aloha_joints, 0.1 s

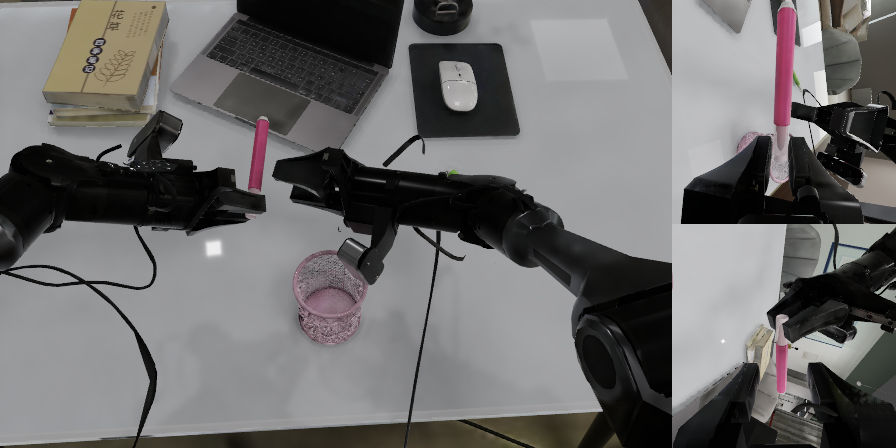R joints 12 109 -66 -75 -59 -51, 413 -20 179, 37 90 -22, -12 28 95, 43. L joints -14 113 -81 -64 58 26, 393 36 164, 20 -81 -55, -21 -59 78, 13. Camera -5 -23 773, 52 -6 -85, -8 -100 1
[-0.244, 1.978, -1.414, -1.120, 1.013, 0.446, 0.15, 0.205, 1.904, -1.159, -1.315, -1.025, -0.890, 0.48]

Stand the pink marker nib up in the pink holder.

[-0.245, 1.979, -1.420, -1.122, 1.016, 0.448, 0.00, 0.225, 1.923, -1.180, -1.304, -1.009, -0.882, 0.47]
